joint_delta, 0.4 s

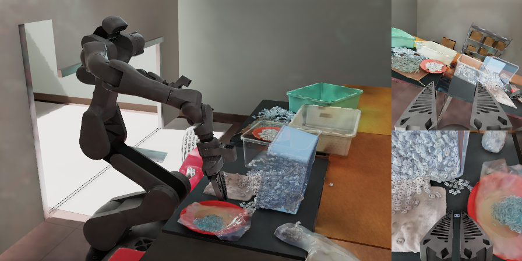R joints 21 -54 -112 -81 132 -45 -36, 604 -310 17, 28 0 -96, -2 -100 0, 20. L joints 141 -17 -9 -167 -18 31 -12, 359 247 179, 94 -3 -35, 10 -94 33, 119. Camera 1012 -1729 827, -32 88 -34, 94 34 0

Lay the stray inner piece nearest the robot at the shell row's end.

R500500499499498498500492
